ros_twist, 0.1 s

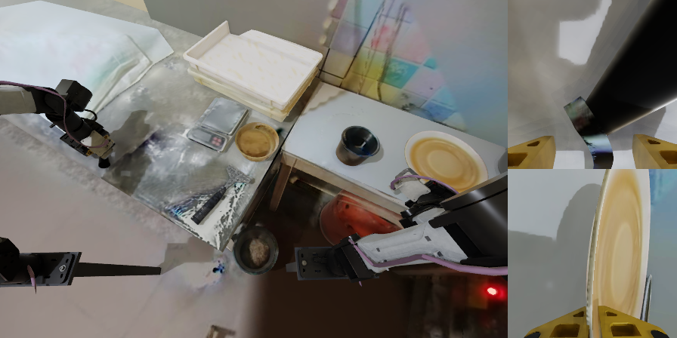R 200 -699 62, 72 -56 -40, 27 -31 91, 3. L 388 359 17, 10 15 -98, -85 52 -1, 47. Camera -21 -177 615, 46 -1 -89, -2 -100 0

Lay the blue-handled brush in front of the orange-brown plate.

right_twist: {linear: {x: 0.000, y: 0.000, z: 0.000}, angular: {x: 0.01, y: 0.03, z: 0.00}}
right_gripper: {position: 0.000}
left_twist: {linear: {x: 0.000, y: 0.000, z: 0.000}, angular: {x: 0.00, y: 0.00, z: 0.00}}
left_gripper: {position: 0.046}
